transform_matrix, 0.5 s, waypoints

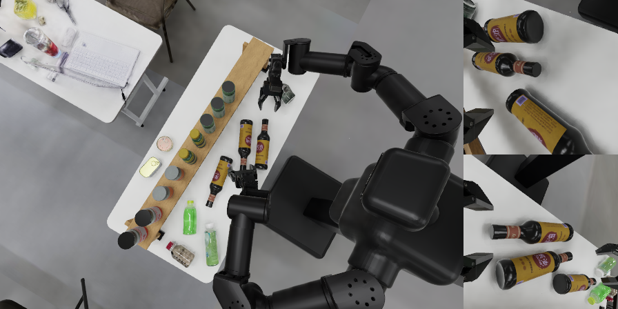R 434 -225 100, -29 64 -71, 91 41 0, 60. L 403 81 135, 37 -37 -85, 80 60 8, 77. Camera 397 176 1124, 7 -12 -99, -86 -51 0
right matrix: -0.288 0.912 -0.293 0.434 0.646 0.411 0.644 -0.225 0.708 -0.004 -0.707 0.100; gripper: 0.060
left matrix: -0.477 0.798 0.368 0.403 0.710 0.597 -0.374 0.081 -0.518 0.083 -0.851 0.135; gripper: 0.077

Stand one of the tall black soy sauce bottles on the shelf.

right matrix: -0.291 0.911 -0.293 0.432 0.648 0.413 0.640 -0.221 0.704 -0.004 -0.710 0.093; gripper: 0.059
left matrix: -0.396 0.912 0.109 0.343 0.880 0.410 -0.239 -0.028 -0.263 0.002 -0.965 0.097; gripper: 0.078
